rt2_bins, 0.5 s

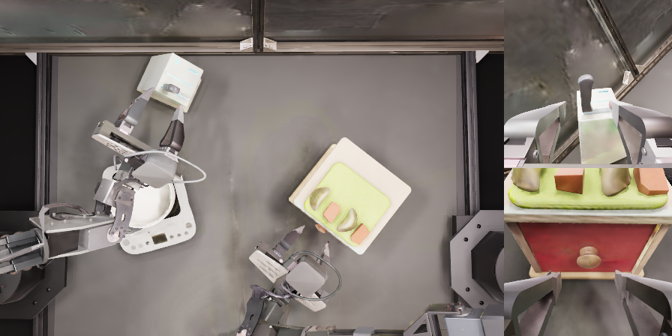R 50 -104 58, 66 -53 -53, -62 -78 2, 49. L 285 153 158, 90 -39 -20, -43 -72 -54, 48. Camera 148 0 814, 4 1 -100, 0 -100 -1

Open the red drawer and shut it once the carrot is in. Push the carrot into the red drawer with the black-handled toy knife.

0 128 128 128 128 128 128 70 128 128 128 128 128 128 71
